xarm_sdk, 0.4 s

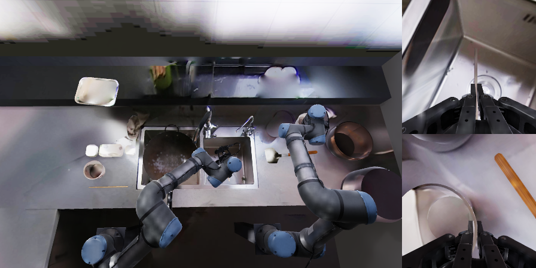R 618 -710 117, 1 -25 -97, -86 49 -13, 7. L 472 -198 -21, 29 13 -95, 41 -91 0, 4. Camera 169 -23 1413, 32 -4 -95, -2 -100 3
right.set_servo_cartesian([618.4, -709.7, 116.8, -172.1, -12.0, -121.3])
right.set_gripper_position(67)
left.set_servo_cartesian([472.1, -197.7, -20.8, 179.8, -18.6, 24.4])
left.set_gripper_position(40)

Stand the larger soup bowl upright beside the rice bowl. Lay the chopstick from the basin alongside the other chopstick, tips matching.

right.set_servo_cartesian([618.3, -709.7, 116.7, -172.0, -12.0, -121.3])
right.set_gripper_position(0)
left.set_servo_cartesian([417.3, -138.6, 62.2, 179.6, -17.8, 61.7])
left.set_gripper_position(1)
